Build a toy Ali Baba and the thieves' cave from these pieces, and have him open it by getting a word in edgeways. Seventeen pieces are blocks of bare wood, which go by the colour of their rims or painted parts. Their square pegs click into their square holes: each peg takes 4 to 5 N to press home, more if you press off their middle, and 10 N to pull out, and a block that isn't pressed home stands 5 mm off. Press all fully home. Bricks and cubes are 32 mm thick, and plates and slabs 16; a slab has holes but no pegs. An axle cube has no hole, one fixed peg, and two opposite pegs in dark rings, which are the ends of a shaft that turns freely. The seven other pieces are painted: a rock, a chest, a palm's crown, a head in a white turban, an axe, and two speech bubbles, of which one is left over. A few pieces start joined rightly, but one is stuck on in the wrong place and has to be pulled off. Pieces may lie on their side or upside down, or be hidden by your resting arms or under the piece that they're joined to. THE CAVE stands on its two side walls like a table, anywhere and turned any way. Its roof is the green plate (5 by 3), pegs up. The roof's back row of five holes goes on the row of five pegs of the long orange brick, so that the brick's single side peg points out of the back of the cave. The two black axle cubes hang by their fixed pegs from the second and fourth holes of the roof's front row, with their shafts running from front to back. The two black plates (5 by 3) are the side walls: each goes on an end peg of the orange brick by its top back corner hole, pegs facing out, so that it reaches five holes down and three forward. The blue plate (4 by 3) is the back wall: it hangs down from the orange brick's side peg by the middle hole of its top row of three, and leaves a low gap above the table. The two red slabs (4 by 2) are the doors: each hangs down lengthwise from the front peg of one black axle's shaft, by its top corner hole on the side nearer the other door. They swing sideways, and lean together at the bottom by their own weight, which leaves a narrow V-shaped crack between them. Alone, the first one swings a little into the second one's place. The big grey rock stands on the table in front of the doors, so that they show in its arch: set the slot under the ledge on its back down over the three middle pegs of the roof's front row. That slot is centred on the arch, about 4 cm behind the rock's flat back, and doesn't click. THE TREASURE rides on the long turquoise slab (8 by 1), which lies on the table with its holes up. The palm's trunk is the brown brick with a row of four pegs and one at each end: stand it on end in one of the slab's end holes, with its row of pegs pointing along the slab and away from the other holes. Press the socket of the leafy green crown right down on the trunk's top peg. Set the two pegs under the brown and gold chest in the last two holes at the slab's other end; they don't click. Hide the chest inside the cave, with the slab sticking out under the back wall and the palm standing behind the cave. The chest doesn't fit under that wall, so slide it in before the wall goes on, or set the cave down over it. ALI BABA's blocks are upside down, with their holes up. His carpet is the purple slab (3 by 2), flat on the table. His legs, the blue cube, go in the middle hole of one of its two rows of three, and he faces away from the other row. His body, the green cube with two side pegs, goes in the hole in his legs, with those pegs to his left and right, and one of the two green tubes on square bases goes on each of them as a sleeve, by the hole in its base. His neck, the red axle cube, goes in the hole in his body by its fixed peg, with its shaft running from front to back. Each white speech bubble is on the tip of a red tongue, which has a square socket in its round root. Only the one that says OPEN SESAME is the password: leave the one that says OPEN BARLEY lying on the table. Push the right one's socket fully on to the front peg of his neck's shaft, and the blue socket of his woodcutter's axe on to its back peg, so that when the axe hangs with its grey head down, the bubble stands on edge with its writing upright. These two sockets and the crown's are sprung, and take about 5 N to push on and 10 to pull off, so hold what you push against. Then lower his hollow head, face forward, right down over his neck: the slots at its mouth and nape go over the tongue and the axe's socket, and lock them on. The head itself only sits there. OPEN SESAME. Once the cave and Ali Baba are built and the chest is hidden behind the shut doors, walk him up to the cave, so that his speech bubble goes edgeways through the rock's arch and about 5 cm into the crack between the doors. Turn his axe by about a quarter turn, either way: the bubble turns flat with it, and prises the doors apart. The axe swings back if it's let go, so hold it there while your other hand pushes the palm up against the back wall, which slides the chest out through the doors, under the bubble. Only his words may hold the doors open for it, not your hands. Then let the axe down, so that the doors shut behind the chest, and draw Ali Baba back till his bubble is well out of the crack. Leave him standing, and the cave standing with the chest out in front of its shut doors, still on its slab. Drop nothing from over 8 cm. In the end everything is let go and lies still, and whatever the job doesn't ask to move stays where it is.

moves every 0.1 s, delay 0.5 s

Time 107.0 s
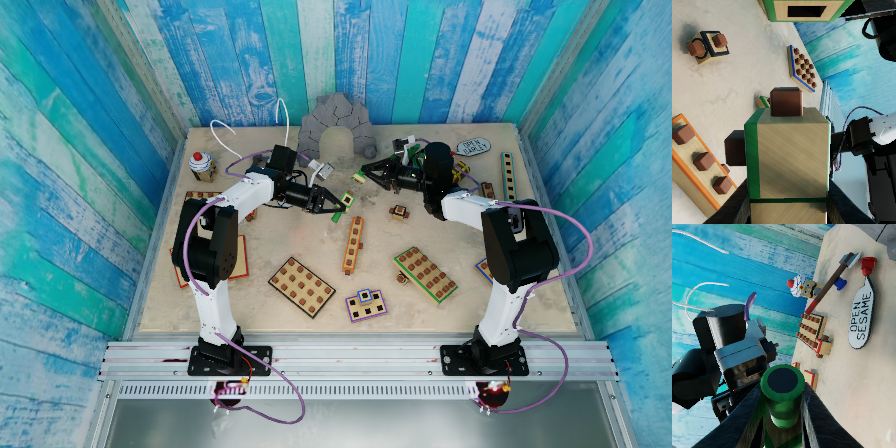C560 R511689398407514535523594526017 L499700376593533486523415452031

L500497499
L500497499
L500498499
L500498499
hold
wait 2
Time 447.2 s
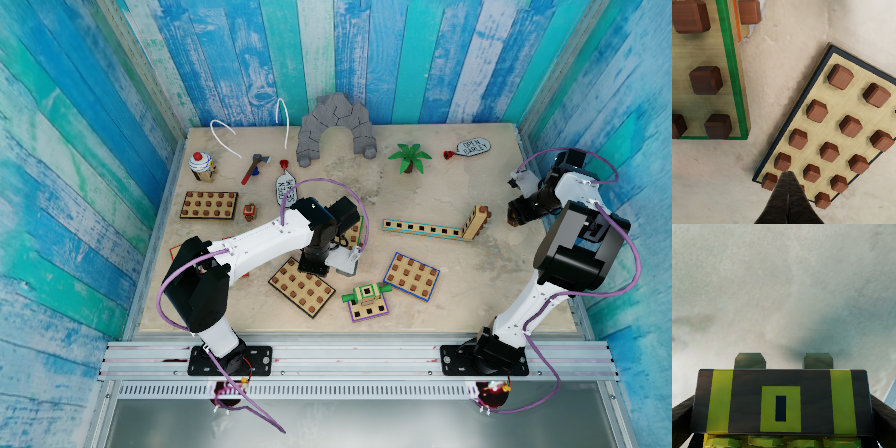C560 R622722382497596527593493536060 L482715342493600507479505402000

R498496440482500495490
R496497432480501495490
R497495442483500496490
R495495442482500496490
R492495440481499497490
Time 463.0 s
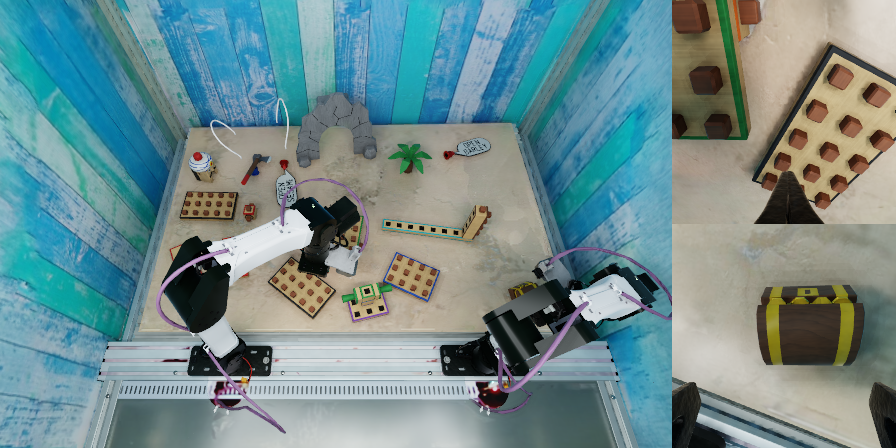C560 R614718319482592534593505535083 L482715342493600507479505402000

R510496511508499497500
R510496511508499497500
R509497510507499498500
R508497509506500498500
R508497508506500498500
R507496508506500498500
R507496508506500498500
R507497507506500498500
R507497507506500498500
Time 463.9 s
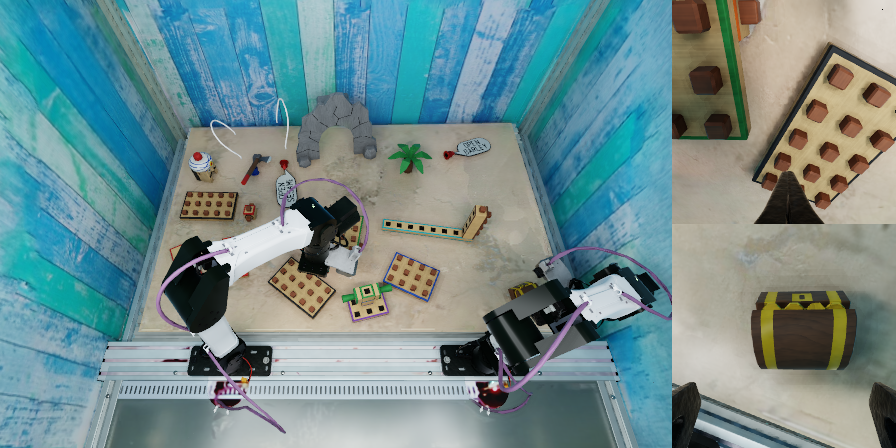C560 R614718320483592535593503536083 L482715342493600507479505402000

R507497507505500498500
R507497507505500498500
R506497507505500498500
R506497507505499498500
R506497507505499498500
R506497507505500498500
R505505510505500498500
R505513514505500498500
R503520516505501499500
R499524517505501500500
R501517514505502500500
R503514514505502499500
R503512514505502499500
R501511513505501500500
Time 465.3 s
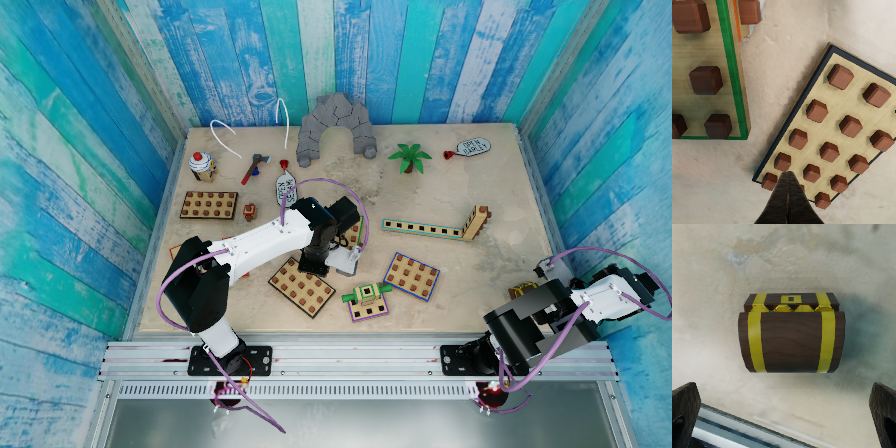C560 R615719321485592537593501536083 L482715342493600507479505402000

R500511511504501501500
R500510511504501501500
R499509510504501501500
R499509510504501501500
R499509510504501501500
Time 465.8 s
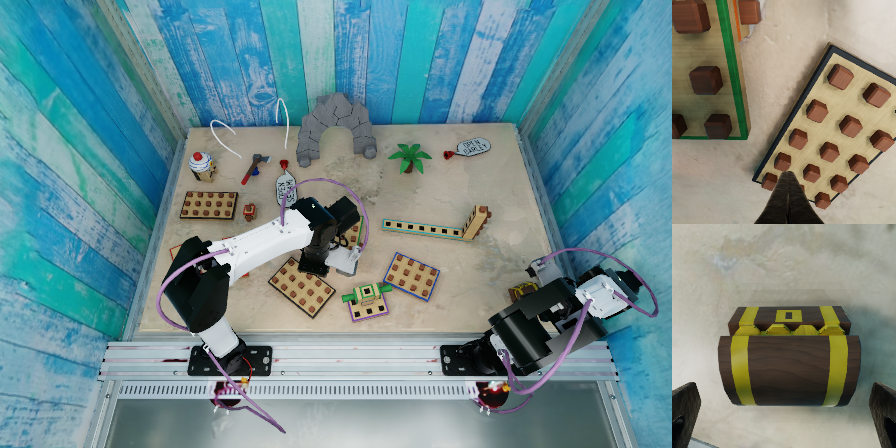C560 R615726324485592537593500536083 L482715342493600507479505402000

R498510510504501501500
R498510510504501501500
R499507509504501501500
R500505508504501501500
R500503507504500501500
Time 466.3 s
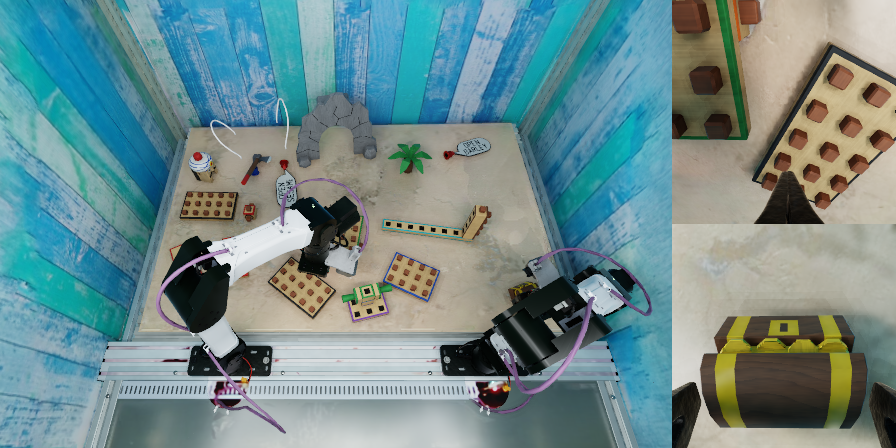C560 R615729325486592537593500536083 L482715342493600507479505402000

R498503506504500501500
R498503506504500502500
R498503506504500502500
R498502506504500502500
R498502506504500501500
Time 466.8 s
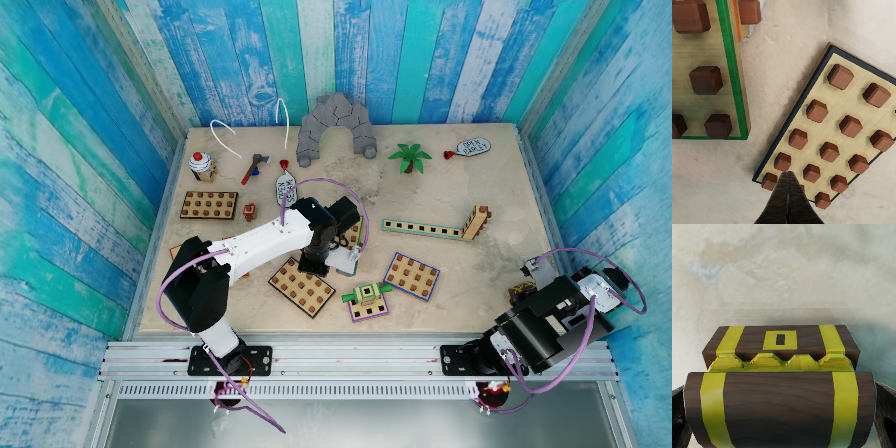C560 R615730326486592538594499535083 L482715342493600507479505402000

R498502506504500501500
R498502506504500501500
R498502506504500501500
R498502506504500501500
R498502506504500501500
R498501505503500501500
R499500504
R500500503
R500501502
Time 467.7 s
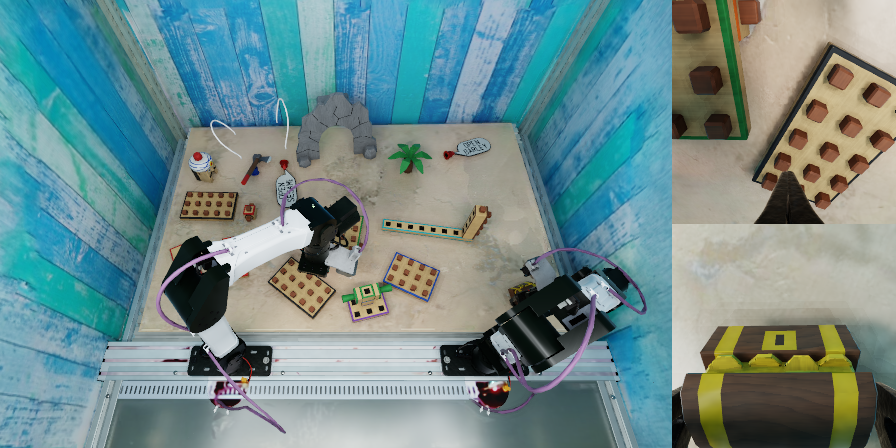C560 R615731326486592538594500535084 L482715342493600507479505402000

hold
hold
R499500501501500501460
R499501501500500501460
R499501500500500501460
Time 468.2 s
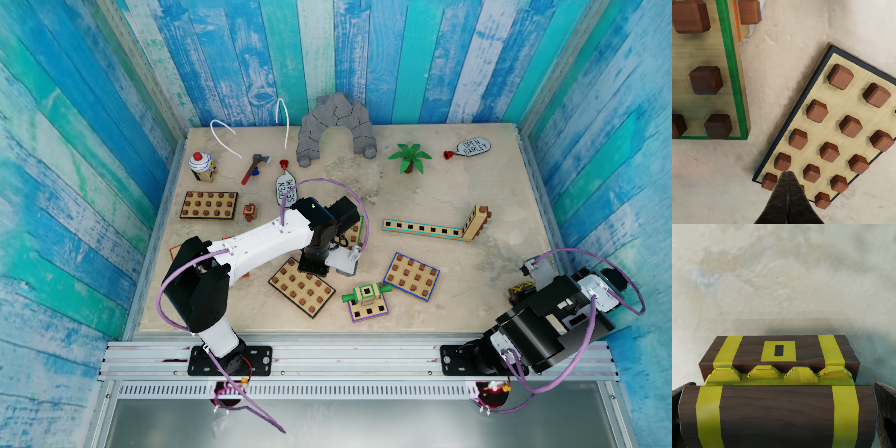C560 R614731328486590540593499535084 L482715342493600507479505402000

R499500500500500501460
R499500500500500501460
R499500500500500501460
hold
hold
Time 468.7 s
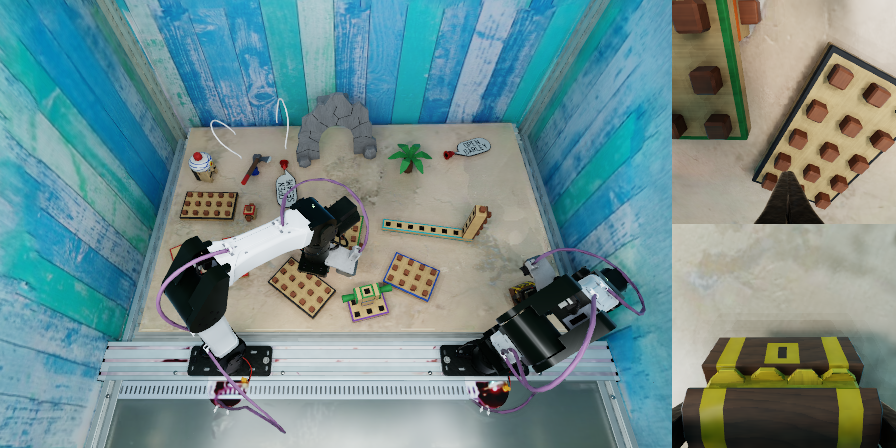C560 R615731328486590540594499535060 L482715342493600507479505402000

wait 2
R499490500
R499480500
R499469501
R500459502
R487458506499500497490
R472460508498501496490
R456462507497503496490
R453461504496507495490
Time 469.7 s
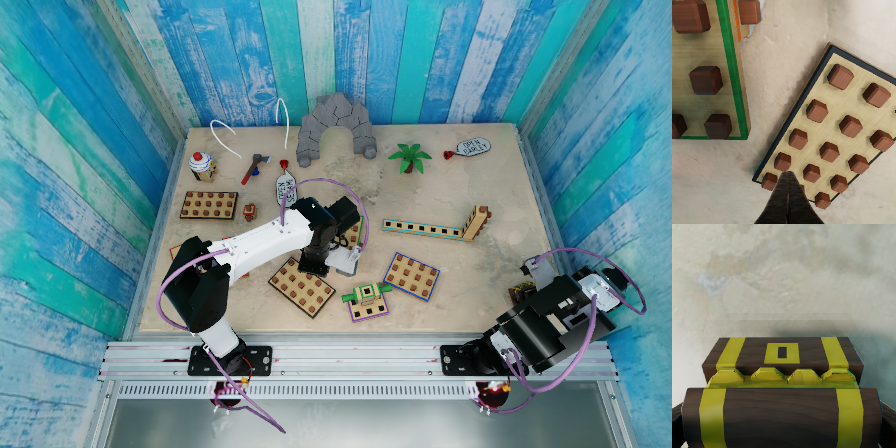C560 R614728328484590540594501535060 L482715342493600507479505402000

R458465501496510497490
R465470499497513498490
R471475499498516499490
R485481498499515498490
R487480505500515500490
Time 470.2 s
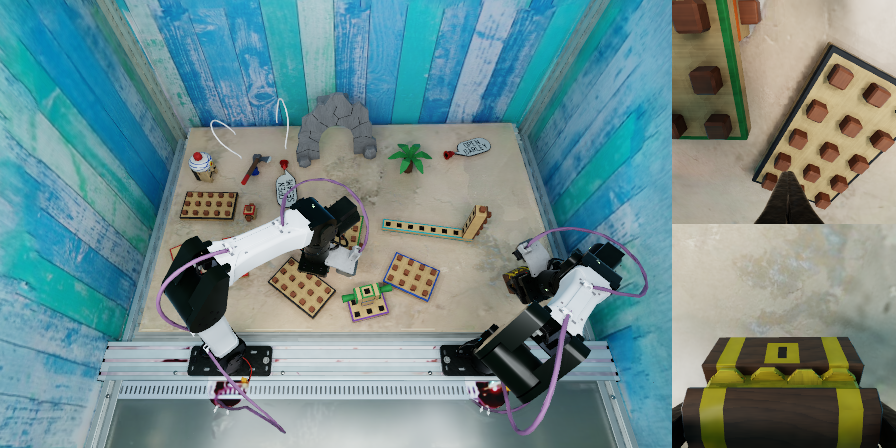C560 R601714333486590541591496542060 L482715342493600507479505402000

R486479512500516502490
R476476518501514503490
R487479516503513501490
R490484521501515501490
R488486529499515502490
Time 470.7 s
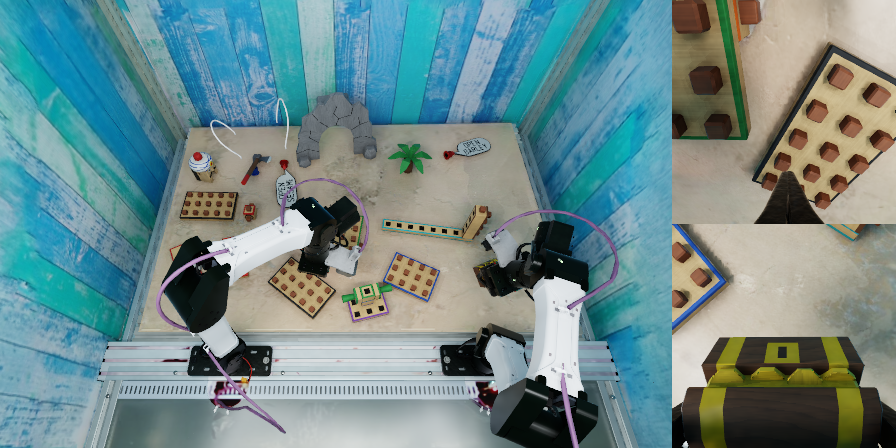C560 R585707333484591538593501536060 L482715342493600507479505402000

R480484538499514503490
R488484535503512501490
R489486538504513500490
R487487541503513499490
R481489548500512499490
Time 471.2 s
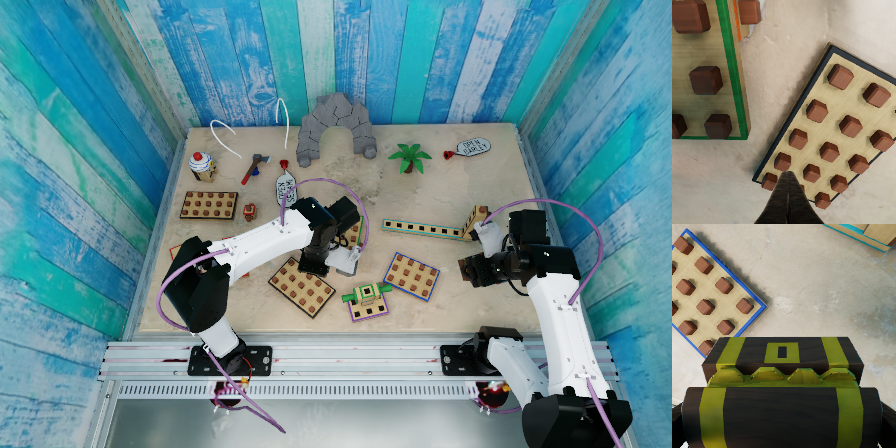C560 R574703336479592534595510531060 L482715342493600507479505402000

R489489540503511498490
R489491539503511497490
R487493540502511497490
R480497547500510496490
R488497537502509496490
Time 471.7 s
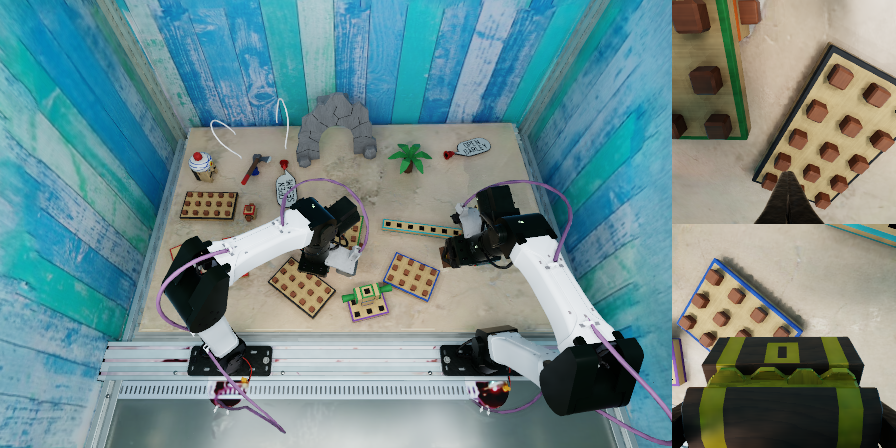C560 R564704344476595522596519521060 L482715342493600507479505402000

R489498537502509495490
R487499538501510494490
R482504543499510492490
R481510540497511491490
R483511538496511489490
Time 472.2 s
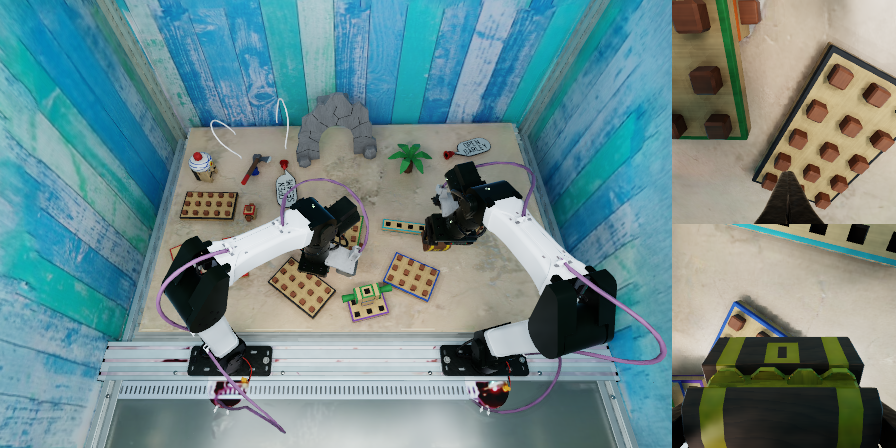C560 R555707356477597513597521510060 L482715342493600507479505402000

R489507531497510490490
R491506526498510489490
R495505520498509488490
R496504519498508488490
R501502514500506490490
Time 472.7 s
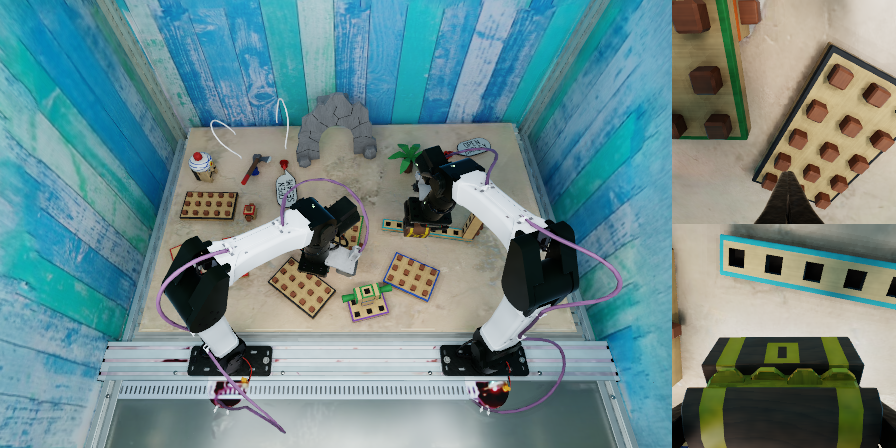C560 R545712368481598507598519500060 L482715342493600507479505402000

R504501511500505490490
R505500509501505490490
R503500512501504490490
R503501510501503490490
R506499509502503491490
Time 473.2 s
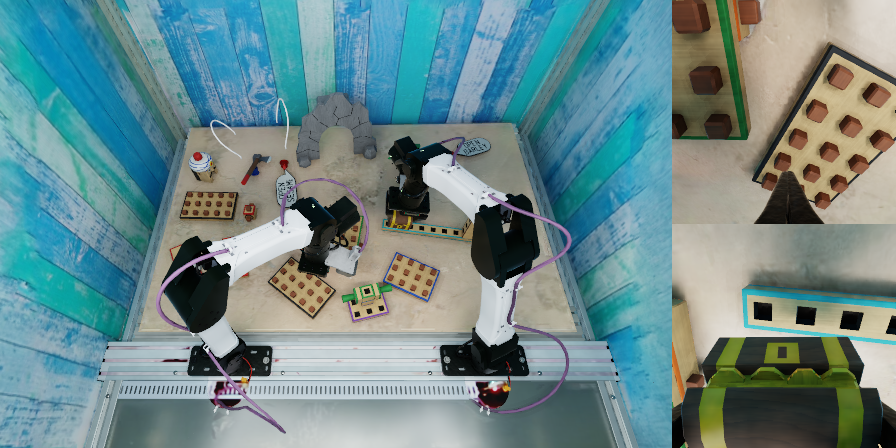C560 R536718378488599500599512490060 L482715342493600507479505402000

R508500507502502492490
R510501505503501493490
R509503506503501493490
R510503506504500493490
R509503506504500493490
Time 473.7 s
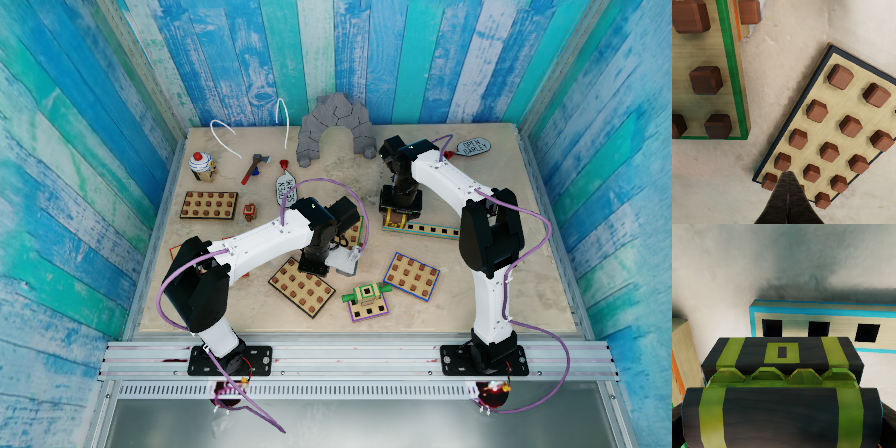C560 R534720379492600497599508486060 L482715342493600507479505402000

R509503506504500493490
R509502506504500494490
R509502507504500494490
R509502507504500494490
R509502507504500494490
R509502507504500494490
R509502507504500494490
R509501507504500494490
R509502507504500494490
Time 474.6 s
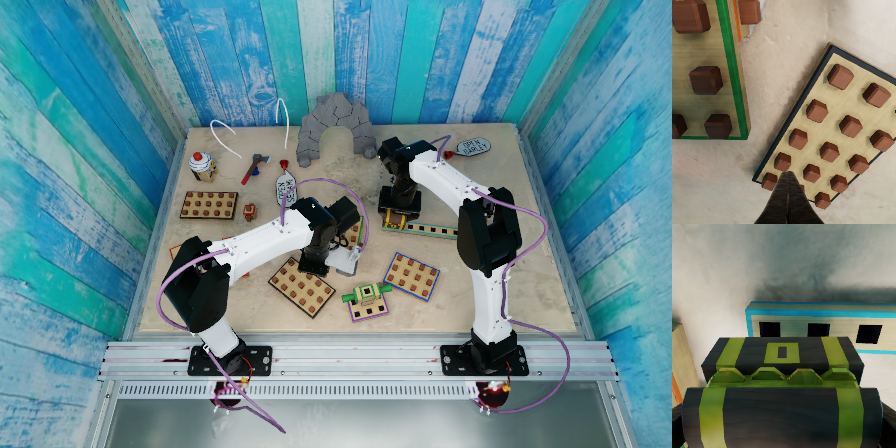C560 R534721379493600497599506485060 L482715342493600507479505402000

R508501506503500494490
R507501505503500495490
R507501505503500495490
R507501505503500495490
R507501505503500495490
R506501505503500495490
R506501504503500495490
R506501505502500496490
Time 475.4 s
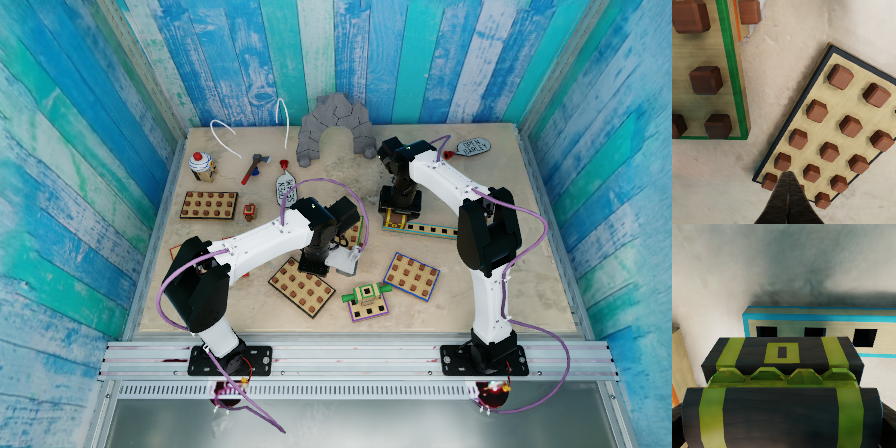C560 R535721380495600498599505485060 L482715342493600507479505402000

R506501504502500496490
R506501504502500496490
R506500504503500496490
R506501505503500496490
R506501505503500496490
R506500505503500496490
R506500504502500496490
R506500504502500496490
R506500504502500496490
R506500504502500496490
R506500504502500496490
R506500504502500496490
R504500503502500497490
R503499503
R502499502
R501499502
R501499502
R500499502
R500499502
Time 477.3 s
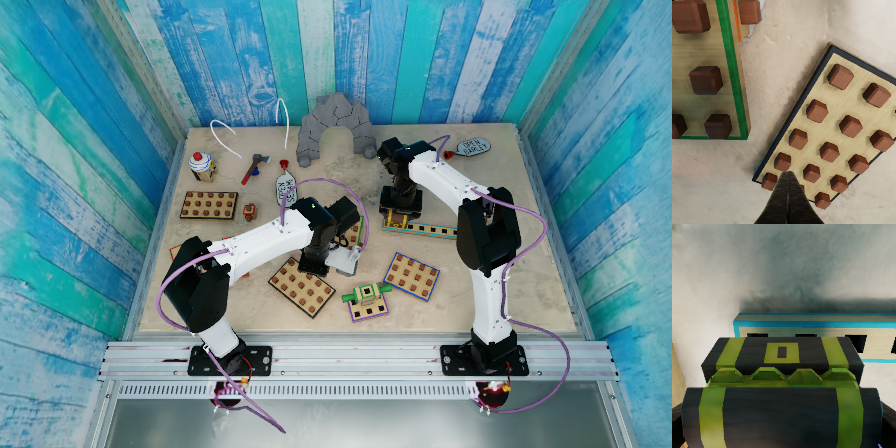C560 R536721380498600499599502485060 L482715342493600507479505402000

R500499502
R501499502
R500499502
R500499502
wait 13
R498502501500501500490
R497505501499501500490
R496507500
R497509500
R498509499
R499507499499501501490
R500508498
R501509496
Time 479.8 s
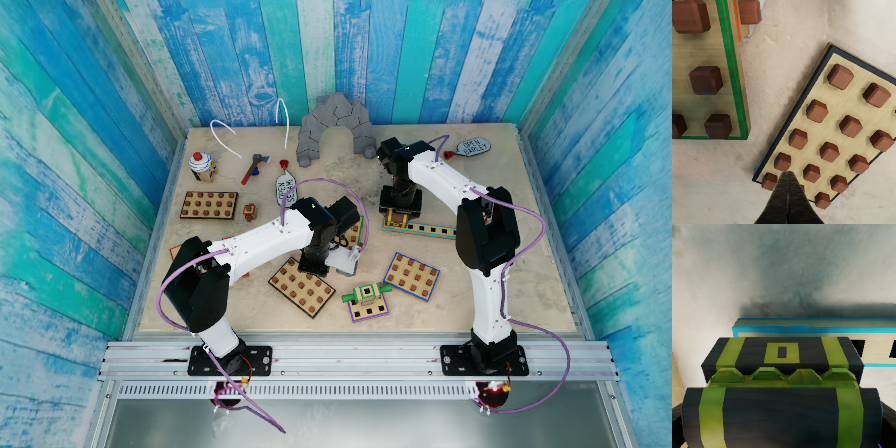C560 R536722381499600499599501485060 L482715342493600507479505402000

R501509495
R501507495
R502507494497500500490
R502507493497500500490
R502507493497500500490
